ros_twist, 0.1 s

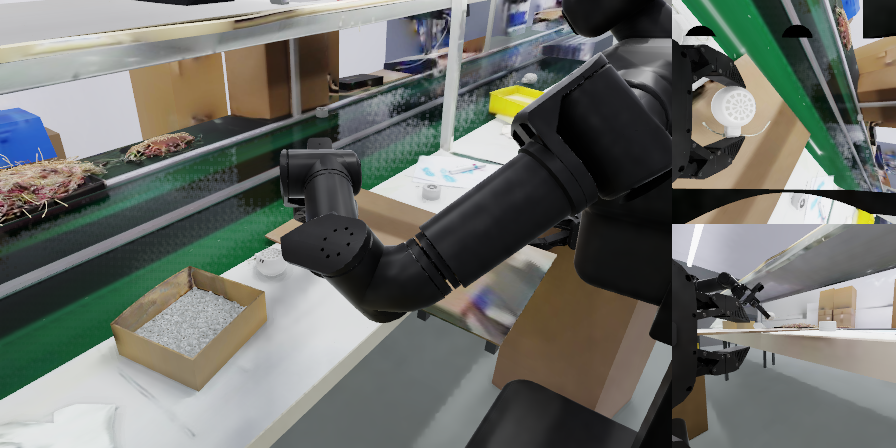R 212 -271 1, 76 65 -7, -5 -4 -100, 44. L 547 59 68, 48 -51 -71, -73 -68 0, 83. Camera -88 802 610, 55 -67 -49, -78 -63 0

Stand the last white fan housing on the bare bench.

right_twist: {linear: {x: 0.016, y: 0.034, z: -0.004}, angular: {x: 0.00, y: 0.00, z: 0.00}}
right_gripper: {position: 0.043}
left_twist: {linear: {x: -0.153, y: 0.218, z: -0.010}, angular: {x: -0.02, y: -0.02, z: 0.26}}
left_gripper: {position: 0.052}
